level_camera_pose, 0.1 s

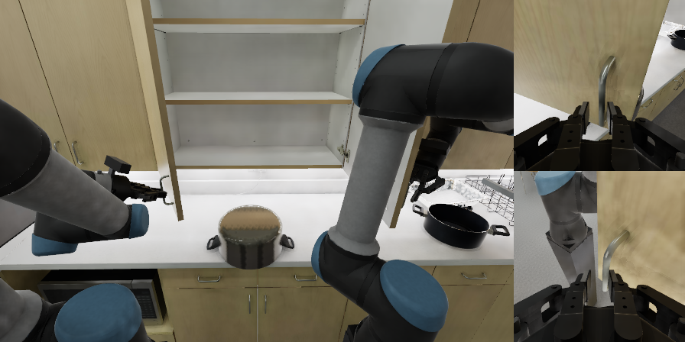R 470 372 641, -57 65 -50, -66 0 75, 22. L -309 373 653, 55 49 68, 78 0 -63, 22. Camera 800, 0 41 91, 100 0 0
R617593410443565450434500575022 L423593413555549568578500437022

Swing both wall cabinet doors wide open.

R621593411444565449432500574022 L423593413546550574585500447022
